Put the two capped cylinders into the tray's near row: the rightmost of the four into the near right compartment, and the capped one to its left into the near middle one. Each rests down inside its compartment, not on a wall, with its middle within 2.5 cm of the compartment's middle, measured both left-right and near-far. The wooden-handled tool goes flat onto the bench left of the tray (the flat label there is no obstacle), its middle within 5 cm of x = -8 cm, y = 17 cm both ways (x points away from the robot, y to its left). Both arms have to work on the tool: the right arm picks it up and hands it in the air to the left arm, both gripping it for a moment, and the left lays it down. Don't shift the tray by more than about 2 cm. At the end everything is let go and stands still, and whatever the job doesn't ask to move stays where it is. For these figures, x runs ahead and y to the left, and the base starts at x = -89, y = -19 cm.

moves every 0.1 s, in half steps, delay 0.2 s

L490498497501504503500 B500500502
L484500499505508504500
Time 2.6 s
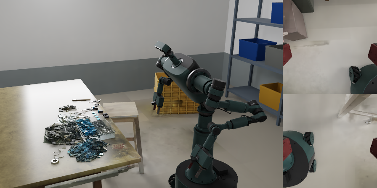C520 R528749823485599495473500596086e604670859 L571757616455588485471501596086e672677644 E500550

L459494495509518511500
L438490490512526516500
L421478489513534517500
L409468487513542517500
L409456487510544514500
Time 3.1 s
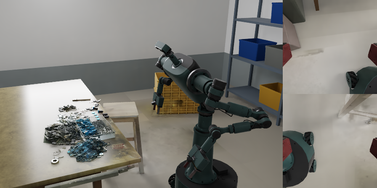C520 R528749823485599495473500596086e604670859 L558754614443582502488490599086e669677620 E500550

L417448490508542509500
L423440496503540503500
L429434500499540497500
L435428506497534497500
L439424512494532494500
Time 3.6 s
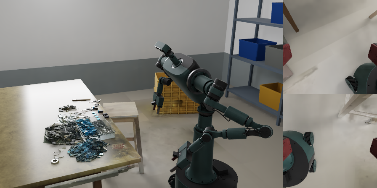C520 R528749823485599495473500596086e604670859 L536738613443577530526483595086e646666574 E500550

L442420517492530493500
L443418519490526492500
L444418524490522492500
L447420527487520494500
L446420531487518496500
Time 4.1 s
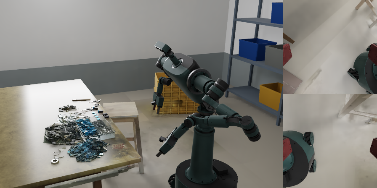C520 R527749823485599495472500596086e604670859 L520716619456581538549486586086e613640555 E500550

L447424533487516496500
L448426538487512496500
L445424541489510496500
L446432543490508499500e433408569
L444432549491506501500e447440558
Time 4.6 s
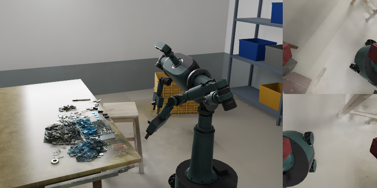C520 R528749823485599495472500596086e604670859 L506695629464586535559492580086e583601562 E500550

L443434551493504502500
L442436555495504503500
L448448548494504504500
L455458540
L470474528497500503500
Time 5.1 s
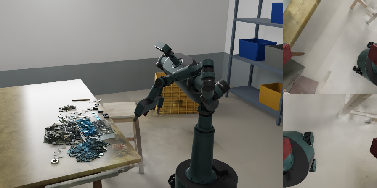C520 R528749823485599495473500596086e604670859 L490676643462587532563499578086e570586576 E500550

L482486517
L490494505e493502502
L496500499
L499504496
L499502496
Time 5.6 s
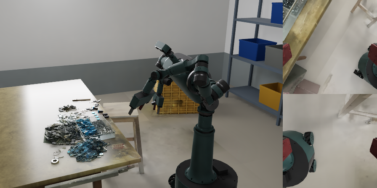C520 R528749823485599495473500596086e604670859 L486672648461586532563500578086e566583582 E500550

hold
L497500497
hold
R498500499e499500502
R496500501e496500507
R494502500499500502500e491496516
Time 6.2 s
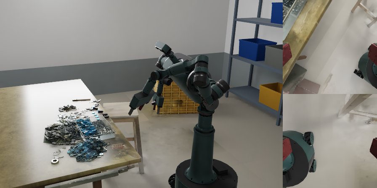C520 R528749823485599495473500596086e604670860 L485672648461587531563500578086e566584581 E500550

R489504501499500504500e486494525
R485504501497498503500e481494534
R484506503497498503500e474492540
R482506503497500503500e468490546
R480506502496500505500e462488551
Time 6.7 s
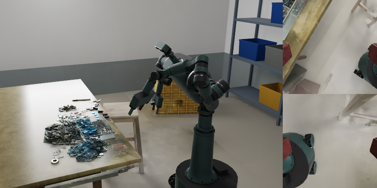C520 R525749823483598494473501596086e600669865 L485672648461587531563500578086e566584581 E500550

R480508504494498504500e457482553
R480508504495498503500e448482557
R479508506495500503500e438480560
R477510507493500502500e431472562
R478508510494500500500e424468559
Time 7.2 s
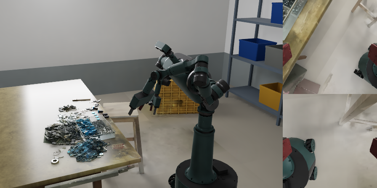C520 R519751824479597489473505596086e586664881 L485672648461587531563500578086e566584581 E500550

R479508514494500498500e419464556
R477508518495500496500e411456553
R479506520495502496500e404450549
R477504524497502495500e400442543
R476502528498504493500e395440533
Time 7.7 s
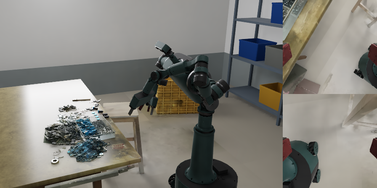C520 R513753827480596482476513596086e564653895 L485672648461587531563500578086e566584581 E500550

R472500533499506491500e391430525
R469498536499506491500e386424513
R466492541501508490500e388420501
R463488543504510489500e388416489
R456484545503512490500e388414476
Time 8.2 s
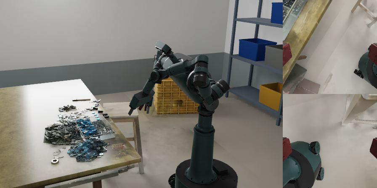C520 R506753836488597482485516597086e536635900 L485672648461587531563500578086e566584581 E500550

R450480545505512491500e390410462
R448474542508514490500e393412448
R436464540509518492500e401408436
R431460537511518493500e407410424
R427456531513518494500e415414411
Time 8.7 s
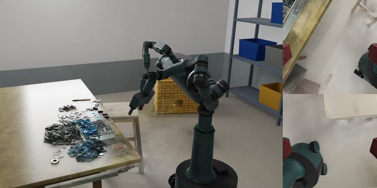C520 R493747846495599487502513599086e508612889 L485672648461587531563500578086e566584581 E500550

R426450522511520497500e427418403
R422444515511520499500e438420392
R418438505513518500500e448424382
R415436496512520502500e459432375
R417434484511520504500e469438370
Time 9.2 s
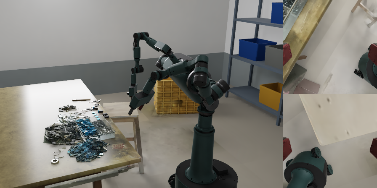C520 R473734851497600498524503597086e490590863 L485672648461587531563500578086e566584581 E500550

R421432472509524505500e482446368
R422430462509520505500e493452365
R428432451508520507500e503462368
R435434441508516509500e514470368
R440436432508516509500e523476371
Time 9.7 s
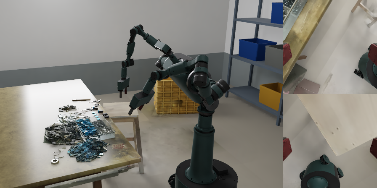C520 R455718844494600506541497591086e485578832 L485672648461587531563500578086e566584581 E500550

R446438426506516508500e530484375
R456444421504514508500e536492381
R464448417503514509500e543498386
R473454414503512509500e547504395
R480458412504510508500e551510401
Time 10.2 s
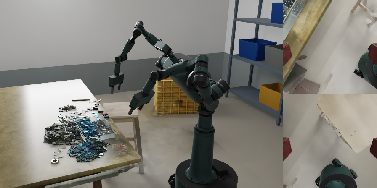C520 R441701823488598513557496582086e493573797 L485672648461587531563500578086e566584581 E500550

R488462414502510507500e552514410
R495468418502510507500e551516422
R501476420503508505500e550520430
R506480424501506504500e551522434
R510482430501506504500e548522444
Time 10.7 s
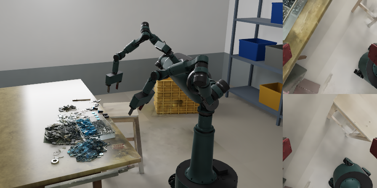C520 R438692800484597516566498575086e506577774 L485672648461587531563500578086e566584581 E500550

R512486439501506503500e545522452
R512490445501504503500e541522459
R512492451e536518466
R510494461501502503500e530514474
R510496470e525512481
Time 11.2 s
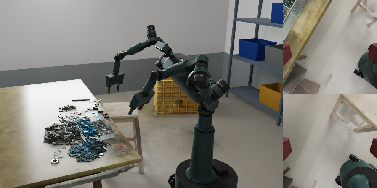C520 R442689784483597517569499572086e516582761 L485672648461587531563500578086e566584581 E500550

R507498479e517508487
R504498489501502503500e511506491
R499498496e505502497
hold
hold
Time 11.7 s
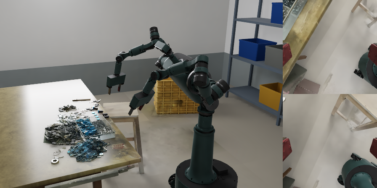C520 R443689779482597518571500571086e520584757 L485672648461587531563500578086e566584581 E500550

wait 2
B505501506
B510502511
B514503516
B517503519
B518504520
B518503521
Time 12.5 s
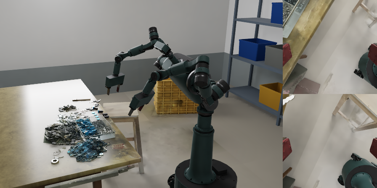C520 R441689775481597518570500572086e519584754 L485672644460587531561500579086e567584579 E500550

B518504521
B518503521
B518504521
B518503521
B518504520
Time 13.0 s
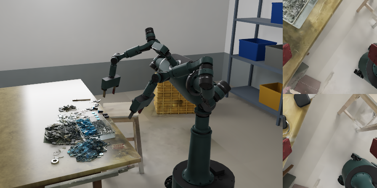C520 R433689761480597517565500576086e512584745 L485672633459587528557500582086e570584573 E500550

B518503520
B518504520
B518503521
B518503521
B517503521
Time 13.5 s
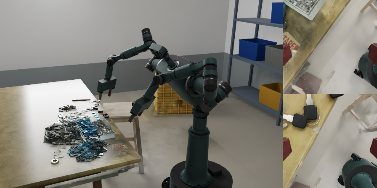C520 R427689749480597516562500579086e507584737 L485672623457587526552500585086e574584567 E500550

B517504521
B517504520
B518504520
B518503521
B518503521
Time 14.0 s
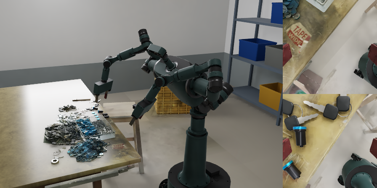C520 R422689737479597515558500582086e503584729 L487672614456587524548500588086e577584563 E500550

B513502515
B508502509
hold
hold
hold
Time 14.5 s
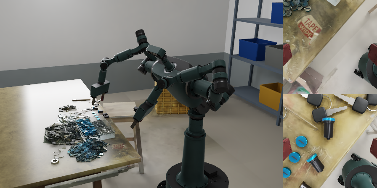C520 R419688726478597514554500584086e499584721 L488672606455587522544500590086e581584559 E500550

hold
hold
R499508502498500499460
R496516502498502499460
R494518503500502500463
R494520503500502500481
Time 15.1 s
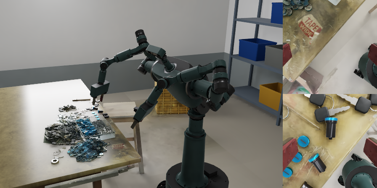C520 R418690725478597514554500584054e498585721 L488672606455587522544500590086e581584558 E500550

R494522503500502500492
R494522503
R496528502501502498500
R496536502
R497536501
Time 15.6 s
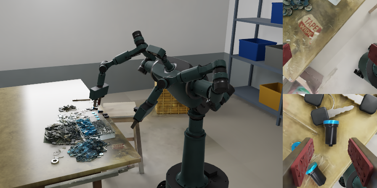C520 R417696727479597515556500583036e494587720 L488672606455587522544500590086e581584558 E500550

R500532500
R500516500
hold
hold
hold
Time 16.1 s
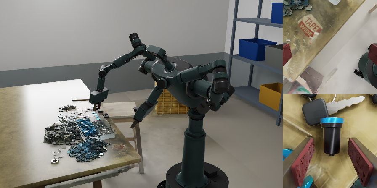C520 R416702727479597515556499583036e491589719 L488672606455587522544500590086e581584558 E500550

R500500500500500500464
R500500500500500500464
R500500500500500500479
R500500500499500502481
R500500500499500502481
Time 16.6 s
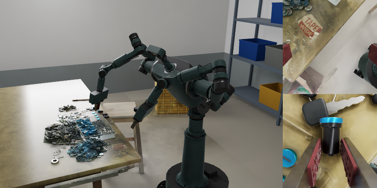C520 R416702727479597515556499583019e491589719 L488672606455587522544500590086e581584558 E500550

R500500500500500500481
R499482502
R500466500
R500446500
R499432502
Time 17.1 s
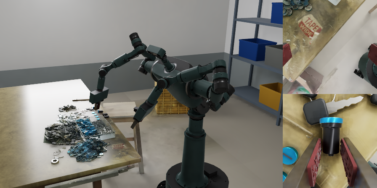C520 R416699727479597514556500583019e492588719 L488672606455587522544500590086e581584558 E500550

R498444499
R498460499
R500480500
R500496500
hold
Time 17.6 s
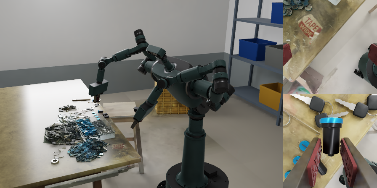C520 R416687727479597514556500583019e497584721 L488672606455587522544500590086e581584558 E500550

hold
R503496479
R507492460
R516486426500490500490
R523482398500482500490
R523488393501460503490
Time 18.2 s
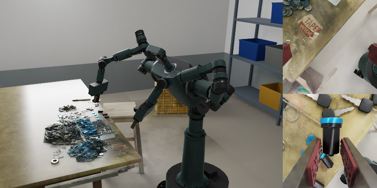C520 R417685718478597514554500584019e500585720 L488672606455587522544500590086e581584558 E500550

R521494401500440504490
R519498412498436503490
R519500421499436502490
R518500422498436503490
R518500422498436503490
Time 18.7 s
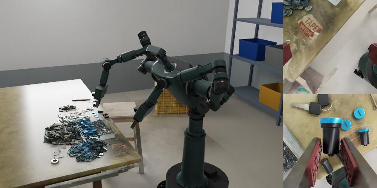C520 R423683695473596503511500599019e505586719 L488672606455587522544500590086e581584558 E500550

R516500426500440504490
R516504428501442503490
R513524443499454502490
R510542459499468502490
R507558481500484500490
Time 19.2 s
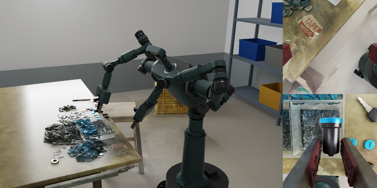C520 R427685673473595485451500587020e502585720 L488672606455587522544500590086e581584558 E500550

R502568497
R501550498
R503532499
R500516500500500500515
R500504500500500500515
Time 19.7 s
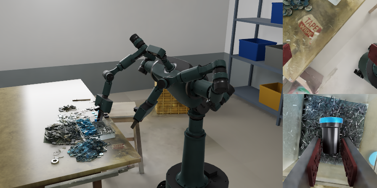C520 R428698671474595483446500584020e497588718 L488672606455587522544500590086e581584558 E500550

R500500500500500500510
hold
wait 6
R500484500
R500466500
R499442502
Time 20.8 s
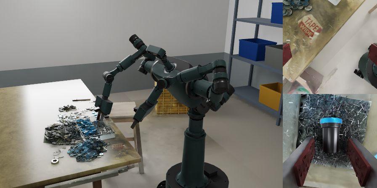C520 R428699671475595483446500584034e497588718 L488672606455587522544500590086e581584558 E500550

R500426504
R496442526500508500500
R496464546498518499500
R495490576499528497500
R495512599502534497500
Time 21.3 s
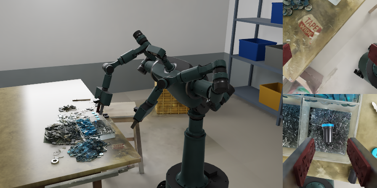C520 R428684676474595485450501587034e502582722 L488672606455587522544500590086e581584558 E500550

R494520613502538497500
R494518617502542497500
R496516602502536497500
R496514586501530498500
R496510562499522497500
